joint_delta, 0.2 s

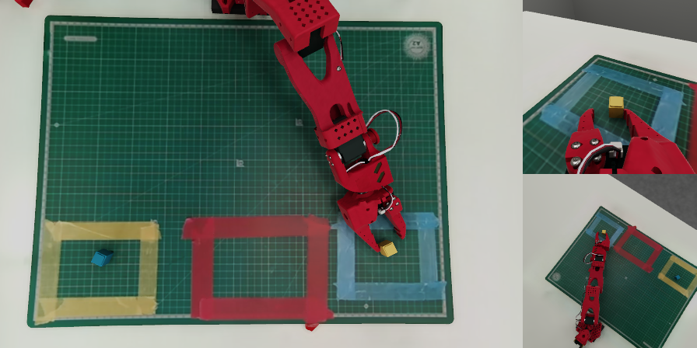R joints -30 77 -55 2 92, 354 212 12, 79 45 -41, 49 -87 -1, 33. Camera 291 23 420, -6 2 -100, -3 100 2

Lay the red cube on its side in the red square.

R501259845417486501
